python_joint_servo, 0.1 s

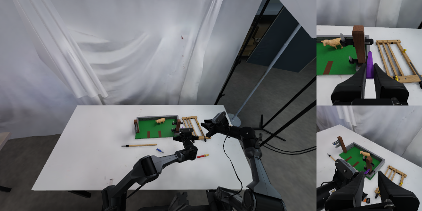R joints -16 70 -59 58 58 -78, 329 -224 325, 65 57 -50, 66 -75 1, 24. L joints -70 135 -109 65 60 -99, 372 -132 148, 86 -1 -52, 0 -100 1, 13. Camera -99 50 967, 66 -1 -75, -2 -100 -1
right.servo_j([-0.273, 1.224, -1.031, 1.018, 1.015, -1.359])
right.gripper.move(0.024)
left.servo_j([-1.214, 2.351, -1.895, 1.141, 1.042, -1.720])
left.gripper.move(0.013)

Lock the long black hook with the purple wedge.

right.gripper.move(0.025)
left.servo_j([-1.192, 2.365, -1.935, 1.150, 1.056, -1.711])
left.gripper.move(0.000)
